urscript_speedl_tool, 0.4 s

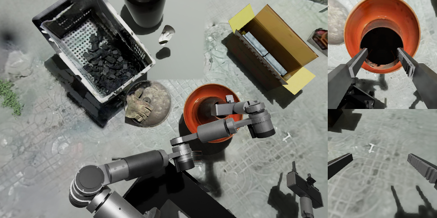R 730 1043 -201, 45 69 56, 77 1 -63, 92. L 273 873 102, 0 99 10, 100 0 9, 51. Base. Camera 1238, 0 99 12, 100 0 0

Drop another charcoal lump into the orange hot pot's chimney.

speedl(in_tool([0.000, 0.000, 0.000, 0.00, 0.00, 0.00]), a=5) # right
rq_move(0) # right
speedl(in_tool([0.021, -0.028, -0.057, 0.01, 0.00, -0.03]), a=5) # left
rq_move(114) # left
set_base([0.000, 0.000, 0.000])
